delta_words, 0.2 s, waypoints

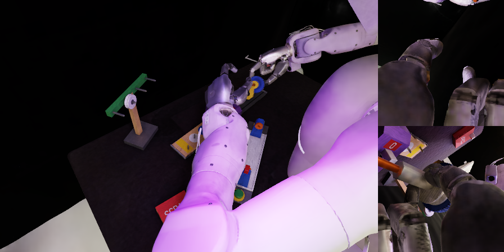R 261 509 665, -37 77 -52, 80 -1 -60, 14, tips -52 -84 193, -48 -103 193, -28 -77 100, -9 -79 93, 10 -87 83. L 158 399 557, 66 19 73, -71 -14 69, 40, tips -53 71 198, -51 120 198, -23 75 103, -3 77 97, 16 85 87. Camera 703, 0 75 66, 100 1 0

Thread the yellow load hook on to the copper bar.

R right 0 tipaway 0 close 14t500500500i500500500l500500500 L left 10 up 3 away 3 tipnear 2 ccw 2 tipright 12 open 3t500500500i500500500l500500500
